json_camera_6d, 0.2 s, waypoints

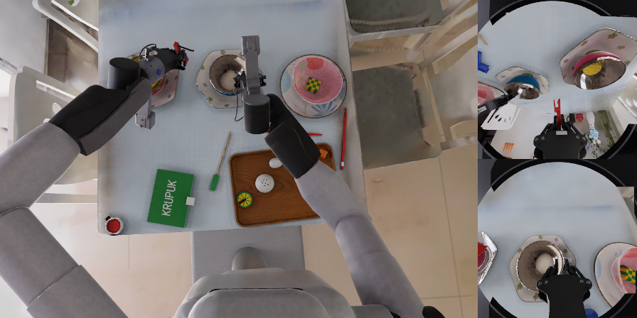R 27 -243 995, -6 -53 84, 100 -4 4, 17. L -158 -280 909, 27 -51 82, -93 -36 8, 10. Camera 1012, 0 -15 -99
{"right": {"position": [0.027, -0.243, 0.995], "rotation": [-0.017, -0.846, -0.534, 0.998, -0.045, 0.039], "gripper": 0.017}, "left": {"position": [-0.158, -0.280, 0.909], "rotation": [-0.253, 0.780, 0.572, -0.929, -0.362, 0.083], "gripper": 0.010}}

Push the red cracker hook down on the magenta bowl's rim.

{"right": {"position": [0.030, -0.238, 0.970], "rotation": [-0.025, -0.839, -0.543, 0.998, -0.048, 0.028], "gripper": 0.018}, "left": {"position": [-0.230, -0.285, 0.913], "rotation": [-0.315, 0.750, 0.582, -0.889, -0.447, 0.094], "gripper": 0.000}}
